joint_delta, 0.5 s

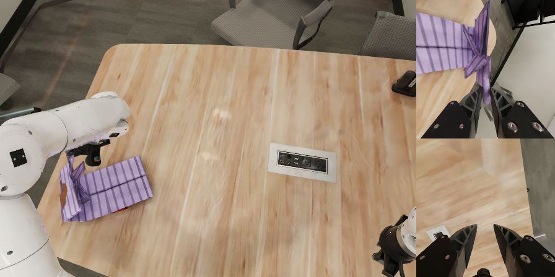R joints 83 -51 -118 -107 -124 -6 -52, 293 -439 236, 0 0 -100, -94 34 0, 33. L joints -46 -69 84 -94 -17 -21 -68, 379 420 227, -20 61 -76, -50 60 62, 12. Camera 90 -53 1054, 45 10 -89, 21 -98 0

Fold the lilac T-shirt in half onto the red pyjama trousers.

R500500500500500500500501 L667348467669396494431488
